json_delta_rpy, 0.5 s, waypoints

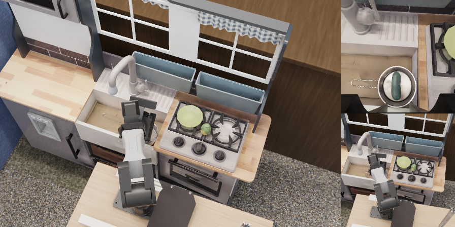R 245 98 33, 61 4 -79, 7 -100 1, 38. Camera -400 -255 1456, 46 18 -87, 35 -94 0

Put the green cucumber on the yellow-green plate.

{"arm": {"position": {"x": 38.8, "y": 7.3, "z": -50.4}, "rotation": {"roll": 0.0, "pitch": 0.4, "yaw": 0.2}, "grip": 0.53}}
